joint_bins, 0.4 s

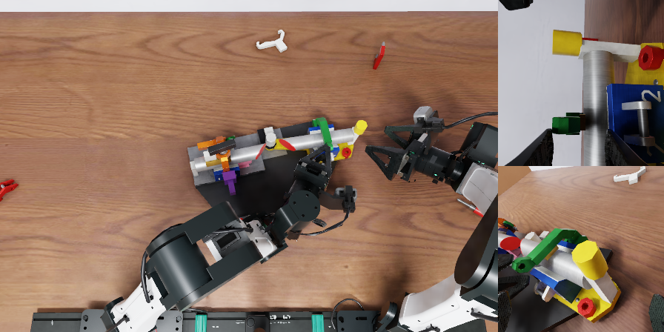R joints -25 104 49 -10 -71 -35, 369 -251 110, 54 78 -31, 65 -62 -44, 91. L joints -57 124 50 63 -29 78, 345 -135 91, 87 -47 -16, -19 -2 -98, 35. Camera 41 24 908, 32 0 -95, 0 -100 0

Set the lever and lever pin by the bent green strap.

103 130 153 61 149 65 245 121 100 111 143 134 121 94
